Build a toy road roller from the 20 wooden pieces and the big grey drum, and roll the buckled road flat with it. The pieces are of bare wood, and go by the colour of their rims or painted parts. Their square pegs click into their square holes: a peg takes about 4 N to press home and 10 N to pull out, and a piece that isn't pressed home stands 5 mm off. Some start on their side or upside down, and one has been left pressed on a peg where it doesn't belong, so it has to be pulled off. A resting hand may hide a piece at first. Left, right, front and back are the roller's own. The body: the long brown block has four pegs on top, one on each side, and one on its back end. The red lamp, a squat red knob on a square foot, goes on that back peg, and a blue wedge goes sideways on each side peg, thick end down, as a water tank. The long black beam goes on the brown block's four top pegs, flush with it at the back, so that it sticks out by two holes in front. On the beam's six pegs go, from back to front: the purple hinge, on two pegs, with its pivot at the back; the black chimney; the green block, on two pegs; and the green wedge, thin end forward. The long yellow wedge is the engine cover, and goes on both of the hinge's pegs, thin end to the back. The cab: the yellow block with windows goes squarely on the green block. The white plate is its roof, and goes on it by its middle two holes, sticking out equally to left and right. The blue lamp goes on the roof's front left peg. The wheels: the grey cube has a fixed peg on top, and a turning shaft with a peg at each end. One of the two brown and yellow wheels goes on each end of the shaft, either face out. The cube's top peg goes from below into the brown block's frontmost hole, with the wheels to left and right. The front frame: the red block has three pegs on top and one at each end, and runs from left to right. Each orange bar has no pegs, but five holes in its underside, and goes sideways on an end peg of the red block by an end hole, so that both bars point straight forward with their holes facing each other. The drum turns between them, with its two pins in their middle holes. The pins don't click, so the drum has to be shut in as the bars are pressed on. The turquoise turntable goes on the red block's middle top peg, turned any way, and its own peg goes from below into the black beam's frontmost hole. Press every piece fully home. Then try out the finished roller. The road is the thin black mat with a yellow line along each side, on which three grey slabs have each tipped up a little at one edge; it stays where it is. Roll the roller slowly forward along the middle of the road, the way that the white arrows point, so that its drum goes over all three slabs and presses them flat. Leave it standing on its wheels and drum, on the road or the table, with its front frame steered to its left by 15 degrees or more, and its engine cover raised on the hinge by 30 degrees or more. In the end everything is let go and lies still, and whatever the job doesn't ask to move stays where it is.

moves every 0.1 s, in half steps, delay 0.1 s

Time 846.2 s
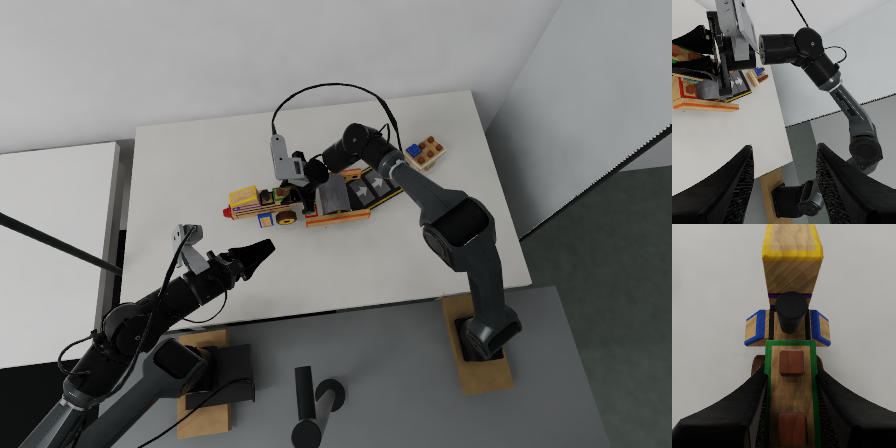C567 R465695349435575492478492597031 L468649303571532563550415486049

R509504446482480502490
R508504445482482502490
R508502445481484504490
R508500445479486503490
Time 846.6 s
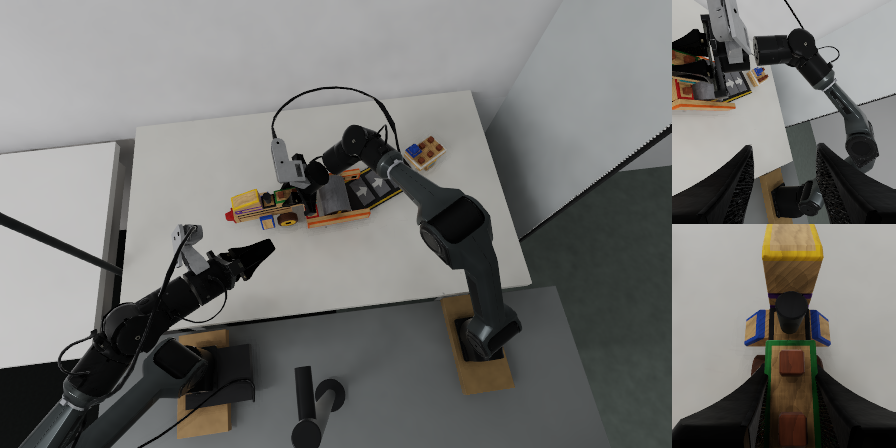C567 R466698349435575490475491596031 L468649303571532563550415486049

R508500445479486503490
R506502447480488501490
R508500448482488502490
R506498447482488502490
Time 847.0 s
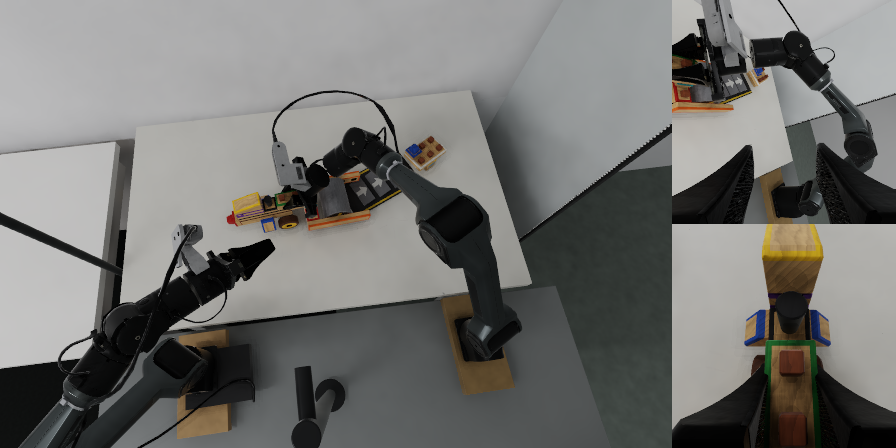C567 R466700348435575489475492596031 L468649303571532563550415486049

R506496447482486502490
R508496448482486502490
R509496446483486501490
R509496446481486500490
